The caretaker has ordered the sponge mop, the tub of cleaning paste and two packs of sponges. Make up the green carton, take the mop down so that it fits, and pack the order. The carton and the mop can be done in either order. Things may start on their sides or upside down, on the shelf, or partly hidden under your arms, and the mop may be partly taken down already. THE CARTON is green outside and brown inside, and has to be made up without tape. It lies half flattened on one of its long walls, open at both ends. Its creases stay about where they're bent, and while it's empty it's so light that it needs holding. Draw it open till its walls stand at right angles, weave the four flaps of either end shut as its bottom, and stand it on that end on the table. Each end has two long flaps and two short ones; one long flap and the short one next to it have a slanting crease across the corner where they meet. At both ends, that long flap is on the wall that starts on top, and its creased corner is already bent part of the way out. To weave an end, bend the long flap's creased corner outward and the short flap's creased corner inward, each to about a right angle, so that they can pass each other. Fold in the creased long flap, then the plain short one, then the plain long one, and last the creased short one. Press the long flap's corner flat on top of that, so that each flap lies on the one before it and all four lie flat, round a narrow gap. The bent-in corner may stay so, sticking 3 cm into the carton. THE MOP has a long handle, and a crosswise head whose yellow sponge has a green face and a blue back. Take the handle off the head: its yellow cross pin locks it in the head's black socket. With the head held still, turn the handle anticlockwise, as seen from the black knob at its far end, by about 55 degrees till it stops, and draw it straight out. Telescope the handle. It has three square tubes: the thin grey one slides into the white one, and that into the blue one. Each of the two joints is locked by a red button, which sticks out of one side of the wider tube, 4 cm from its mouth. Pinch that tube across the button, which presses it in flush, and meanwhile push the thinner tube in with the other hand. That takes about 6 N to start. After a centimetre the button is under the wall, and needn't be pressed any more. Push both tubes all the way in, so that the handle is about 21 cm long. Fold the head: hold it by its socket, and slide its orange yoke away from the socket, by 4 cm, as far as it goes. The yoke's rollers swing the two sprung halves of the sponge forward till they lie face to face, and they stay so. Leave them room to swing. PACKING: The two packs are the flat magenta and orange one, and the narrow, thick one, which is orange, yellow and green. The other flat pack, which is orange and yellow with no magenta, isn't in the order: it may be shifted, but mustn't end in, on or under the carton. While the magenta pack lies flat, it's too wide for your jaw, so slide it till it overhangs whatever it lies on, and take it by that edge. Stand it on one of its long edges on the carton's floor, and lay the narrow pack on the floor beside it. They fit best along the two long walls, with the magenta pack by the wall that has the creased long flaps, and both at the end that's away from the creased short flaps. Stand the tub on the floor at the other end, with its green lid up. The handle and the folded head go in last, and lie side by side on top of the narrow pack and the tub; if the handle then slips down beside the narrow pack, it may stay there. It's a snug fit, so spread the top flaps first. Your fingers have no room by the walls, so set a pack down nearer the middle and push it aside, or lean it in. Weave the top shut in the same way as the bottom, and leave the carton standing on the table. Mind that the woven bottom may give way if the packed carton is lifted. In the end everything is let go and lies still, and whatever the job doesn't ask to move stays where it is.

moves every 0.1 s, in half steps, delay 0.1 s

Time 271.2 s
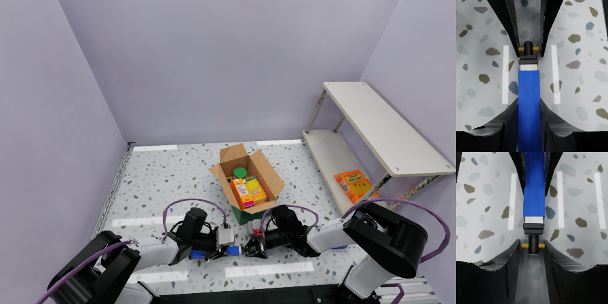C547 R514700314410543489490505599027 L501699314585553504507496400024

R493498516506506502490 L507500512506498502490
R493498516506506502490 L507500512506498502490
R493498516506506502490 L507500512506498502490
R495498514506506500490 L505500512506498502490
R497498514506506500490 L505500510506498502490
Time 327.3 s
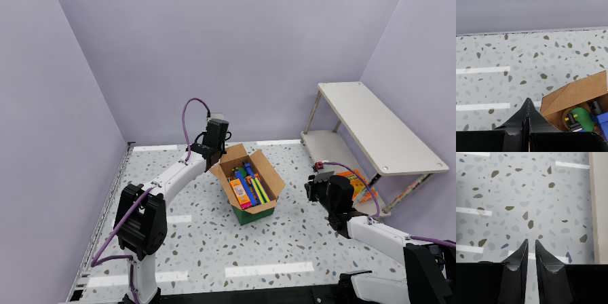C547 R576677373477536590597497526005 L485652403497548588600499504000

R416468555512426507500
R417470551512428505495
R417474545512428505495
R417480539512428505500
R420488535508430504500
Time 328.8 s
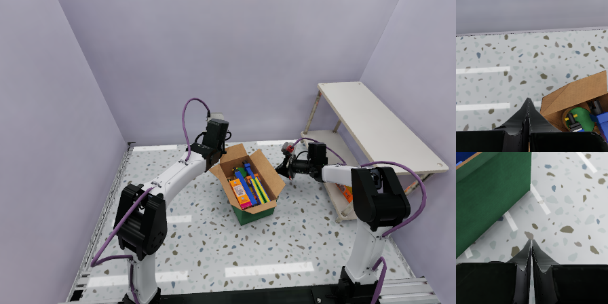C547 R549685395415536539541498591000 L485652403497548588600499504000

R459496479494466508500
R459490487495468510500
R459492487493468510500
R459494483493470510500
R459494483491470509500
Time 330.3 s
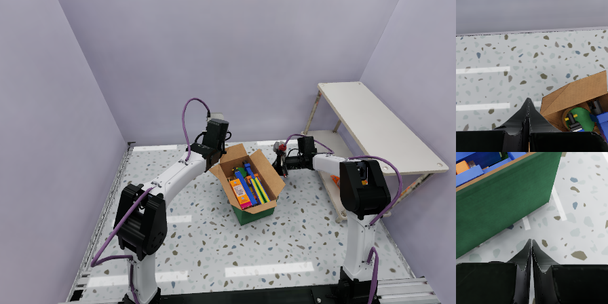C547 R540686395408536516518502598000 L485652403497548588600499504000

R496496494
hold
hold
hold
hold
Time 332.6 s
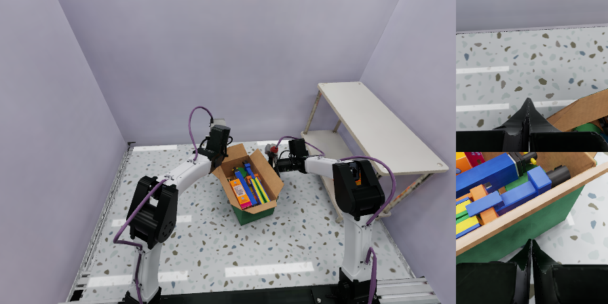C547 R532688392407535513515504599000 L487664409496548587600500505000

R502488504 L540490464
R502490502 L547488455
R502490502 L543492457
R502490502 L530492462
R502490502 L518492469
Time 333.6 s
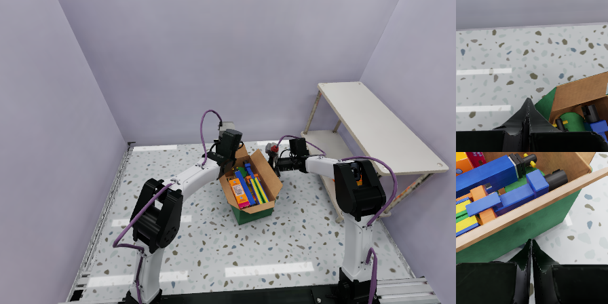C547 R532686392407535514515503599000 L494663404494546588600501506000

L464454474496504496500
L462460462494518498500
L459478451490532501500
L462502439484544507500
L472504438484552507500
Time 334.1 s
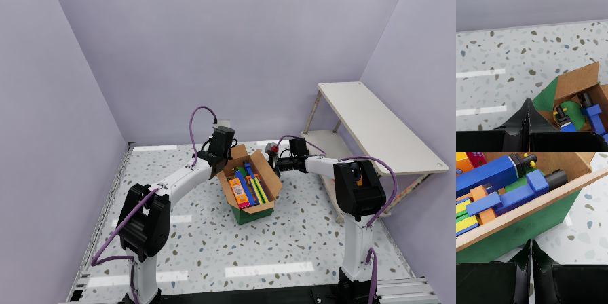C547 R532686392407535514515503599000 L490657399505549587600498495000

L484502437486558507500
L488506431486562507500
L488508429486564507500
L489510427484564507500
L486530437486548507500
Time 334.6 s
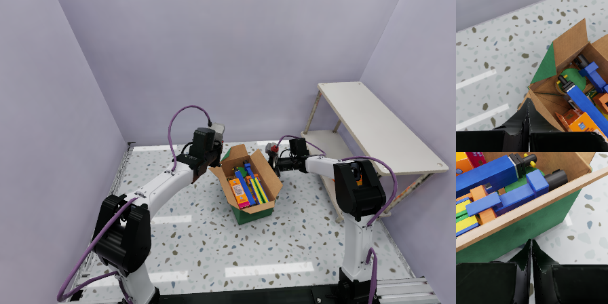C547 R532686392407535514515503599000 L487656390531553578593499463000

L483550447488532505500
L485576447490520505500
L487584453494512504500
L510568467500508500500
L534552474502506498500
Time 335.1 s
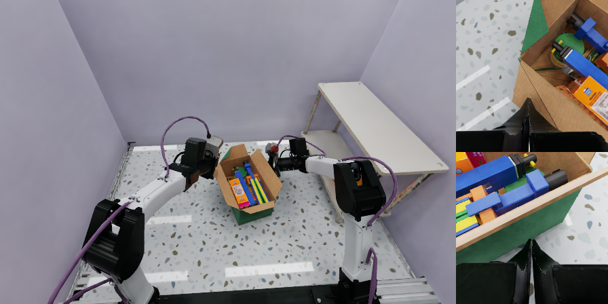C547 R532686392407535514515503599000 L485668383539558572588500453000

L535536478
L527528482
L496514470494504498500
L473504454494504498500
L452494439492504498500
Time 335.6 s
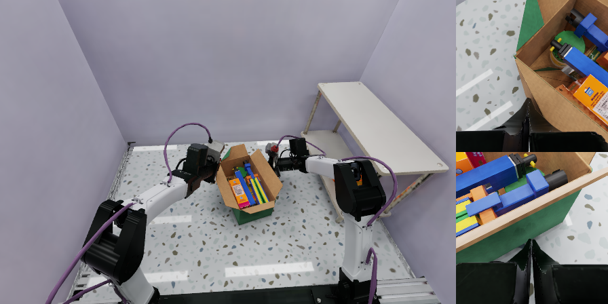C547 R532686392407535514515503599000 L486670381538557573588501453000

L436478432494506498500
L462478428496504498500
L497496424494504500500
L527520420490506503500
L526532437488504503500
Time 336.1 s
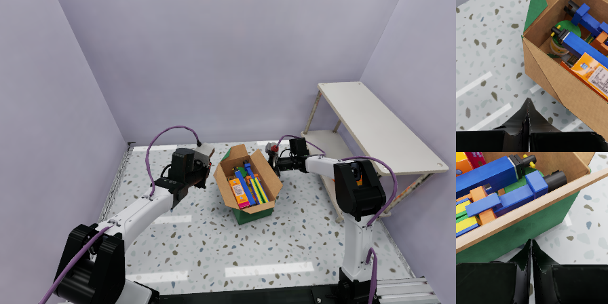C547 R532686392407535514515502599000 L481663372541553574587500452000

L515532449488498503500
L505526456490494503500
L503520458492494503500
L507516458492496501500
L502516464492494501500
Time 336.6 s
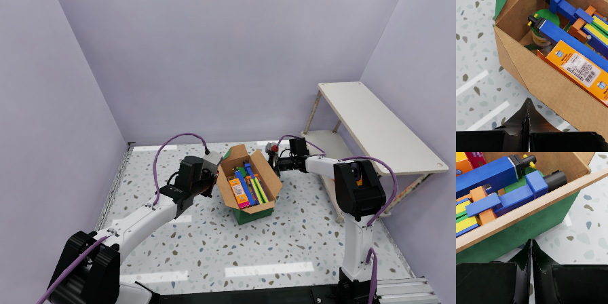C547 R532686392407535514515502599000 L487665365543555572586500449000

L498518468492494501500
L498522468492494503500
L500522466492494503500
L500520468492496503500
L496518474492496501500
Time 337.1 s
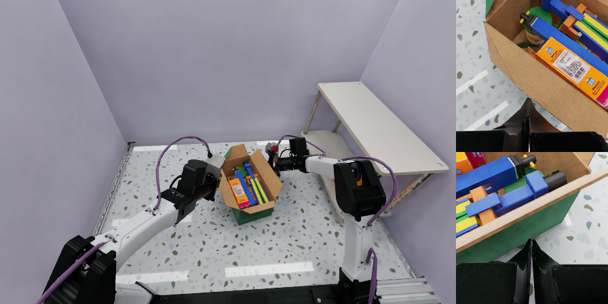C547 R532686392407535514515502599000 L489665361542555572586500449000

L493518478492496501500
L491520479492496503500
L491520481492496503500
L489520481492496503500
L489518481492496503500
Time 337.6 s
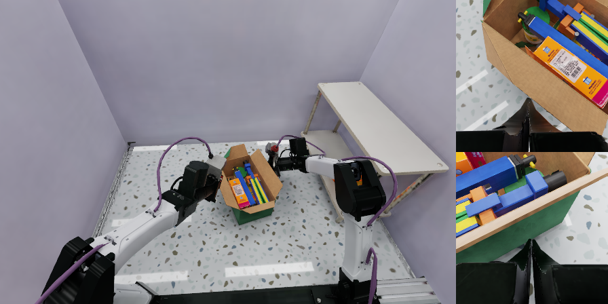C547 R532686392407535514515502599000 L489665361542555572586500450000

L491518483492498501500
L495512488494498502500
L496506494
L498504498
hold
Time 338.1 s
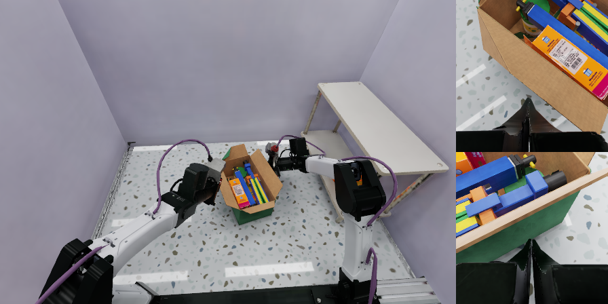C547 R532686392407535514515502599000 L488668358541558570587499451000

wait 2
R512500471500502500500
R524498443500506502500
R524498443
R530484436502508502500 L511500515502504500500
R532466444510508503500 L522504525502508500500
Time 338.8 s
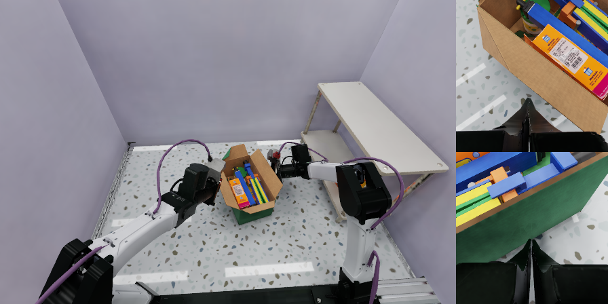C547 R535689384407535513517506598000 L488668358541558570587499451000

R527472450508508500500 L522502527502508500500
R514478467508506500500 L538480532502506500500
R500482492508504500500 L554442537506506496500
R495496492 L572422541508506497500
R491502487 L576432539506504496500
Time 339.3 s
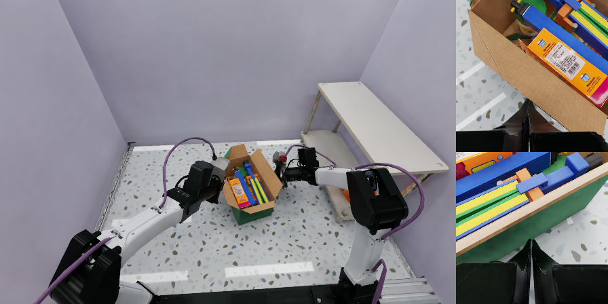C547 R537685379407534517519503598000 L494664361543558569586499448000

R491502485 L578474535
R487502485 L580508535
R487500485 L574536533
R491500487 L566550530
R497500490 L546556527
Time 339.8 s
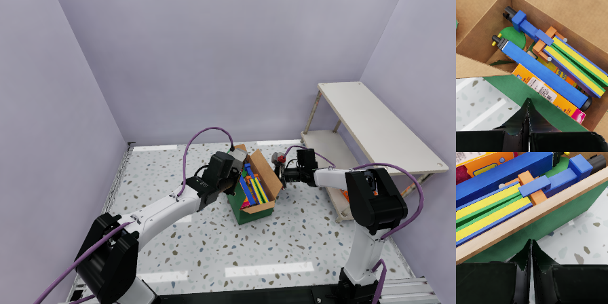C547 R536686379407533516519504598000 L506664365543559569585500447000

R499498490 L535558524
R499500490 L525542520
R499500490 L517532513
R499498492 L509504489
R498494498 L504478468
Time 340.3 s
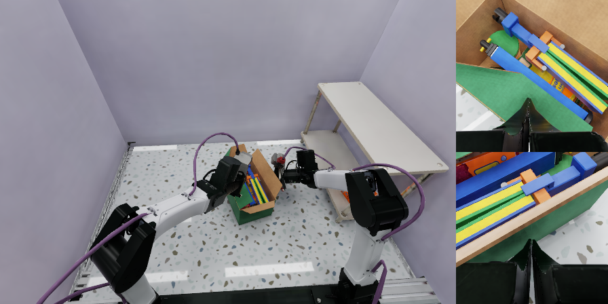C547 R535686377408534517520504598000 L511669368543557570585499448000

R498494502 L500468460
L495446448
L489430447
L485438455
L498456442
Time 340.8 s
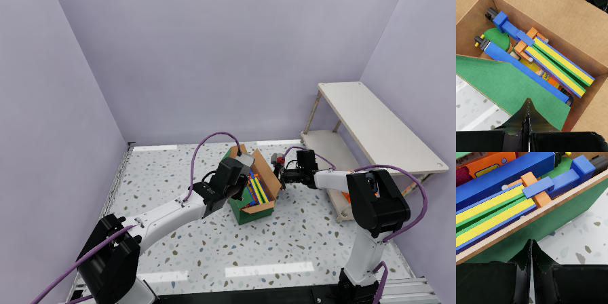C547 R535685378408534519521502598000 L512662359545557569584498446000

L510474433
L521484421
L521490413
L513496415498492504500
L509498418498490504500
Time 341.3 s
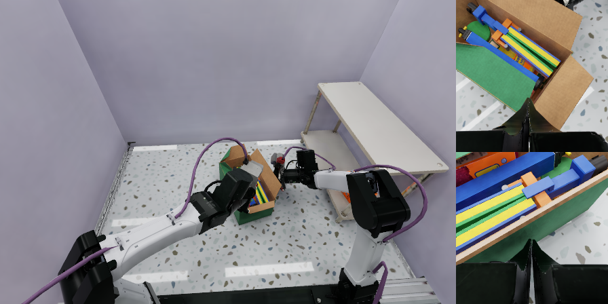C547 R535685378408534519521502598000 L517656344547557568583498444000

L509500420498490504500
L507500422498490504500
L507500424498488504500
L513524459498488504500
L515542491500488504500
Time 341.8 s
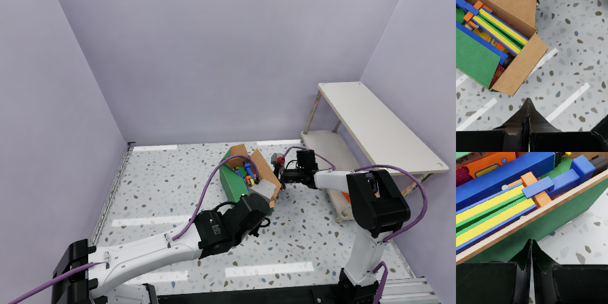C547 R535685378408534519521502598000 L523655324548557566582498443000

L517552519500488502500
L512550527502490504500
L518544525502492502500
L520532525502494498500
L522528525504494496500
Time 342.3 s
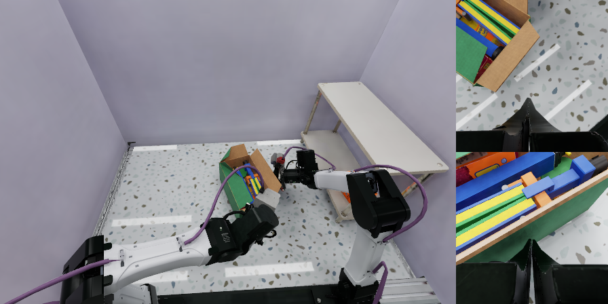C547 R535685378408534519521502598000 L525662325545559567584499445000

L520530525502494498500
L517530523502494500500
L515526523502494500500
L513524523502494500500
L513524523502494500500
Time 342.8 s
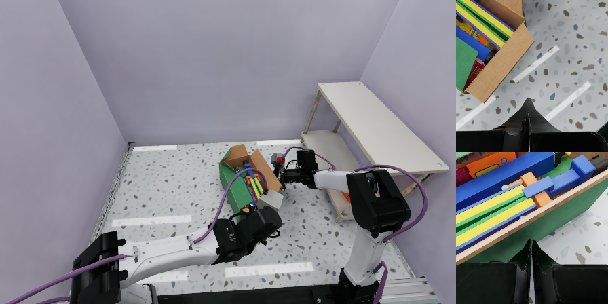C547 R535685378408534519521502598000 L528665326545559567584498445000

L511524521502494500500
L507520520502494500500
L503516518502494500500
L501512518502494500500
L501514516502494500500
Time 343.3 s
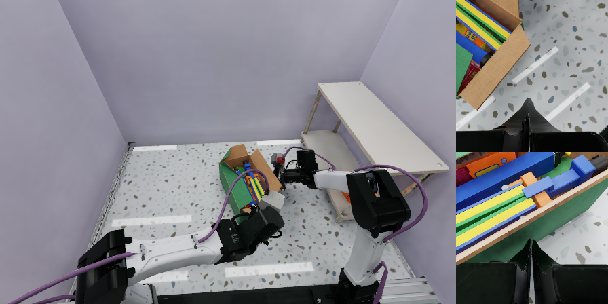C547 R535685378408534519521502598000 L530667326546558567584498445000

L499514516
L499514516502494502500
L499512514
L497508512
L500500508
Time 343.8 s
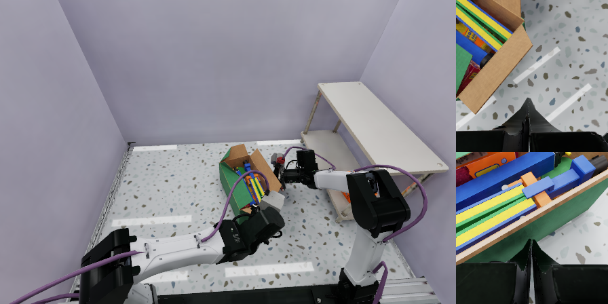C547 R535685378408534519521502598000 L530669328544559568585499447000

L500496504
L502496502
hold
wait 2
L492496528
L482494557500502500500
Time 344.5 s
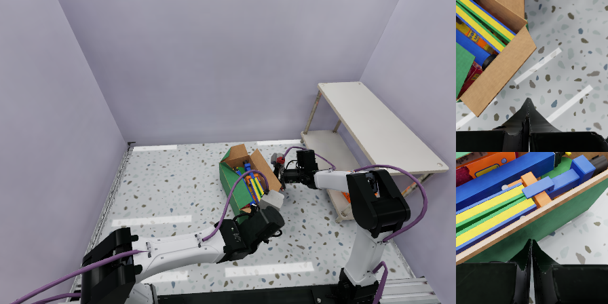C547 R535685378408534519521502598000 L529669329543558569585499448000

L485494555
L491476550500508500500
L502456534500514500500
L503444542500514498500
L495440554500512500500
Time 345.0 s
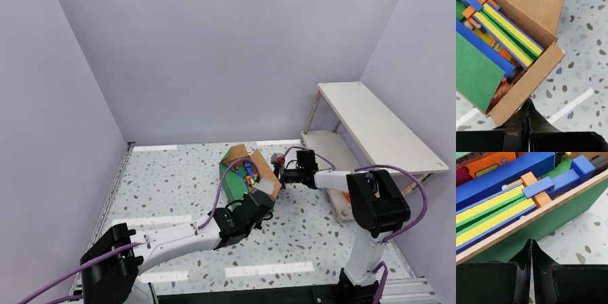C547 R535685378408534519521502598000 L524666341541558571587498451000

L488468559500512502500
L484498561498514506500
L489530551498514506500
L497542542500514504500
L506548524502514502500
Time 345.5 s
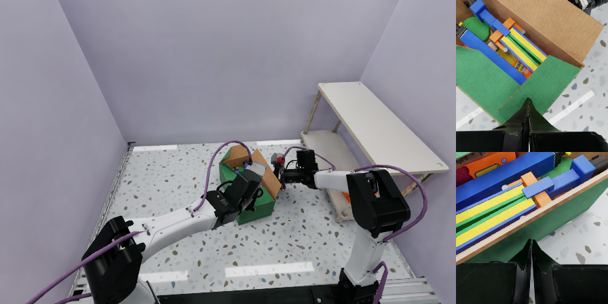C547 R535685378408534519521502598000 L519666353540559570587498452000

L511558511502512500500
L510552501502512502500
L510538497500512502500
R512474507497508492500 L489508491498512504500
R525448514495514484500 L465494488496510506500
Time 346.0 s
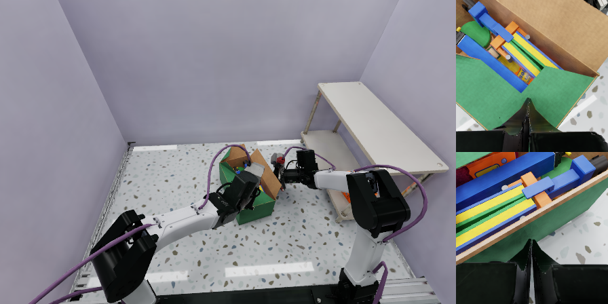C547 R535686377408535518521503598000 L520670356542555572587498451000

R533424520493520478500 L449484485496510506500
R542396533500526474500 L435470482496508506500
R548390535502528470500 L433456476496510506500
R552404529498528468500 L441452474496512504500
R545444519494524474500 L435478482496514504500
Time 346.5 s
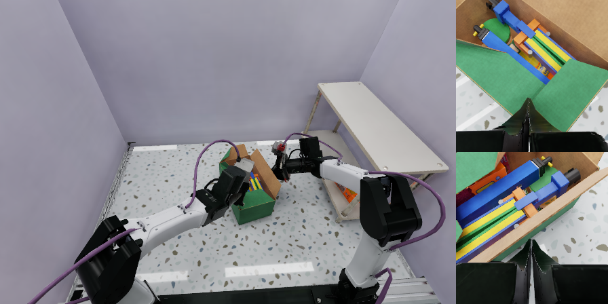C547 R539670381415545526530503595000 L509664358541556573588498452000

R538476508493518480500 L426506491496514506500
R530498500495512486500 L438526492494514506500
R524496503499510490500 L442530496496516506500
R519488511504508492500 L448520501498518502500
R517484515508506495500 L460506501502518498500
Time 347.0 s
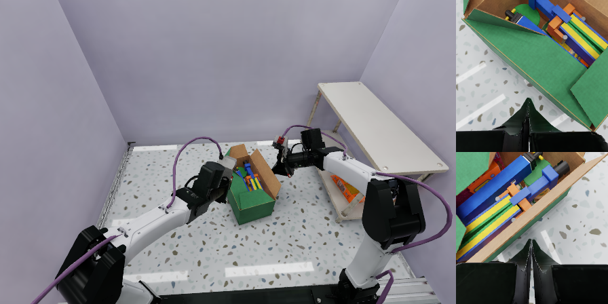C547 R542669381419553526535507593000 L494669360538560570588499453000

R515482515508506497500 L485512511508522495500
R509480513510504499500 L515516513513526491500
R505480510508502499500 L533522514515530489500
R503484508506500500500 L531518512512526493500
R502492506 L527520512510522493500
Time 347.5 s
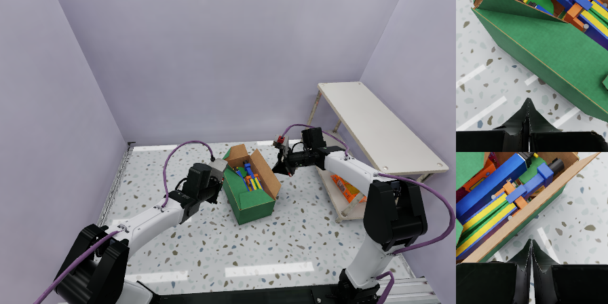C547 R543667382421554529537504593000 L490674363542558570586499450000

L525512510510522493500
R502508498 L523512511510520493500
R500508498 L522514507508518495500
R498508496 L522514505506518496500
R498506496 L522512503506518496500
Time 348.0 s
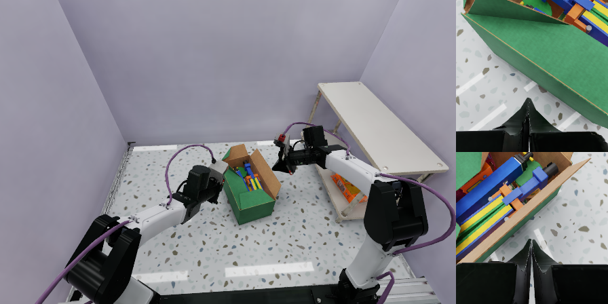C547 R543666383421553531537502593000 L492678366547554570584499445000

R498506496 L520512503506518494500
R498506496 L518514503506518496500
R498506496 L516510497504516496500
R498506496 L516504495504516496500
R498506496 L516500493504514496500
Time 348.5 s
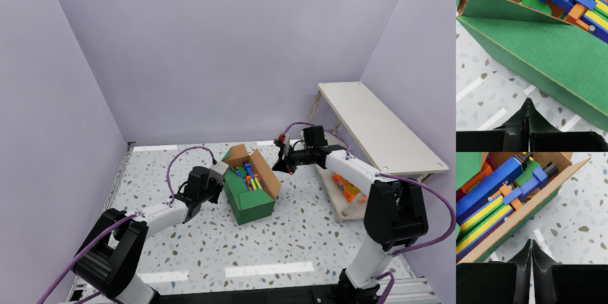C547 R543666383421553531537502593000 L493680368549552570582499443000

R498506496 L515500491504514498500
R498506496 L513502491502512498500
R498506498 L513502489500512500500
R498506498 L511502491500510500500
R500506498 L508500495500508500500
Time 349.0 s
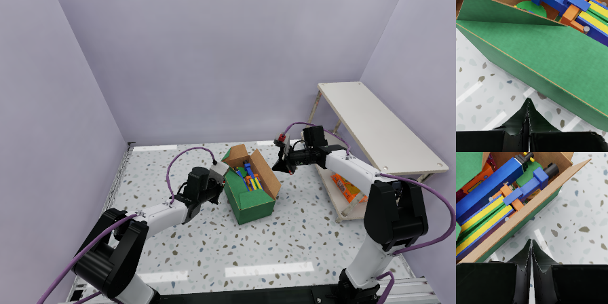C547 R543666382421553530537502593000 L494680368552551569580499440000

R500506498 L506502496
R500508498 L502502498
R500506498 L500502498
R500508498
R500506498
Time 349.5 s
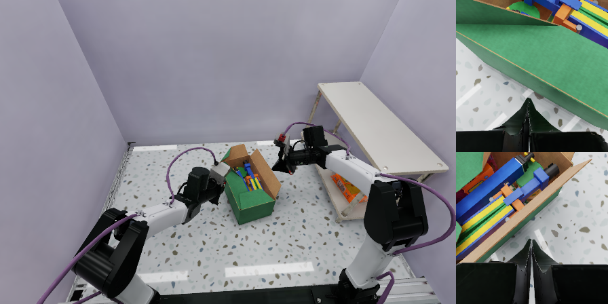C547 R543666382421553530537502593000 L494680367554551567578499438000

R476502495 L516500507
R453498489 L531496514500496500500
R437478484 L531496514
R427460483 L525484516504494498500
R421466485504504498500 L517468519506494496500
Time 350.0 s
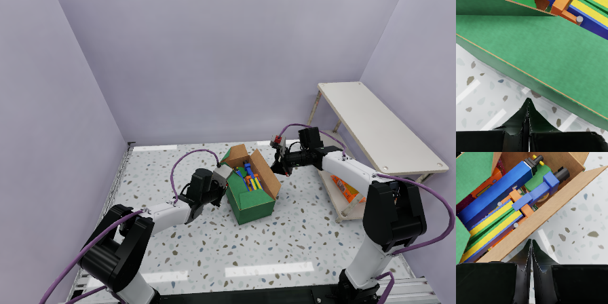C547 R536667379420554526534506594000 L497684366554554565578499437000

R421474489508508500500 L511464523506492494500
R422492493510508501500 L511464523506492494500
R424510491510506505500 L511466521506492494500
R438528492508504504500 L509472517506494496500
R452546493506502504500 L506484506
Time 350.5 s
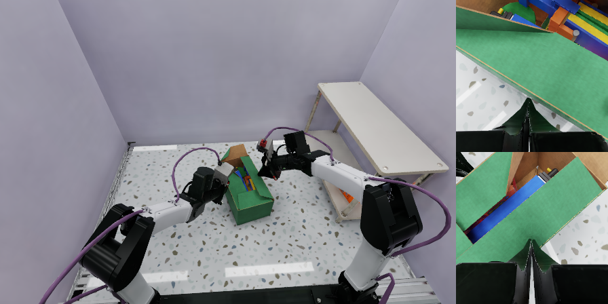C547 R527668377422555529537503593000 L497681368553552567579499439000

R468540492 L502492502
R480536493 L502492502
R502508506492504498500 L504492500
R521486517490504495500 L504494500
R534464528490504495500 L504494500
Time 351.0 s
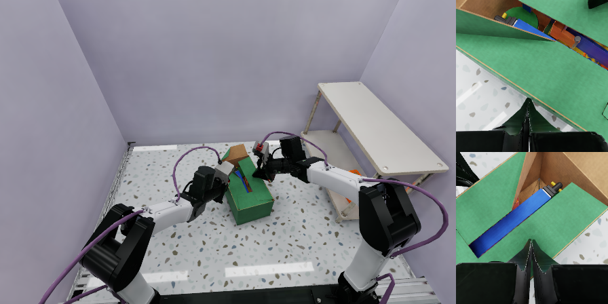C547 R523670377419551531536500593000 L497681369551551569580499440000

R532462526492502496500 L504494500
R533458548500498502500 L504494500
R526462564503490508500 L504494500
R525466582505486512500 L502494500
R520474563505488510500 L504494500
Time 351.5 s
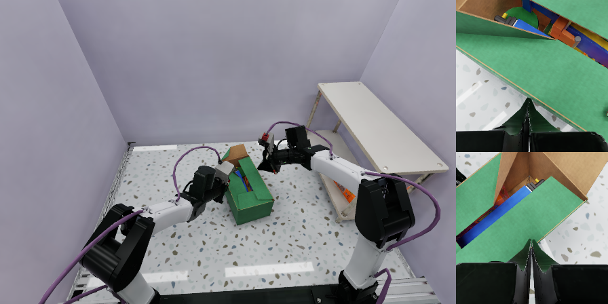C547 R530665387419551528535504593000 L497681369551552568580499440000

R514476561507486510500 L502496500
R506474561509482515500 L502494500
R503468582513480517500 L502496500
R504476566511484515500 L502496500
R492488564507488510500 L502496500
